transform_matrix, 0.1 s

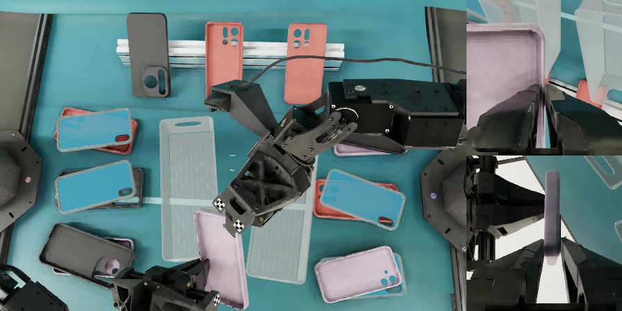R -89 -23 255, -46 51 -73, 52 -51 -69, 11. L -151 27 183, 51 -47 -72, 17 87 -45, 3. Camera -158 -31 790, 28 3 -96, 4 -100 -2
right matrix: 0.717 0.520 -0.465 -0.089 0.697 -0.509 0.505 -0.023 0.026 -0.686 -0.727 0.255; gripper: 0.011
left matrix: -0.843 0.173 0.510 -0.151 -0.107 0.874 -0.474 0.027 -0.528 -0.454 -0.718 0.183; gripper: 0.003

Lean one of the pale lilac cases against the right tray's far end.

right matrix: 0.709 0.525 -0.472 -0.091 0.705 -0.492 0.511 -0.024 0.036 -0.695 -0.718 0.260; gripper: 0.000
left matrix: -0.854 0.155 0.496 -0.151 -0.128 0.862 -0.490 0.028 -0.504 -0.482 -0.717 0.197; gripper: 0.029
